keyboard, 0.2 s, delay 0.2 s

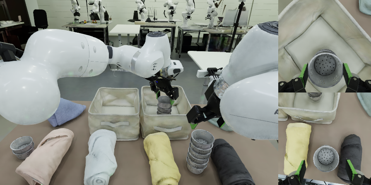R 219 356 441, -6 91 42, 99 0 14, 87. L 137 437 728, 23 94 25, 75 0 -67, 75. Camera 562, 1 48 88, 100 -2 0

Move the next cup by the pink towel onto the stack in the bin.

L> f6 x39
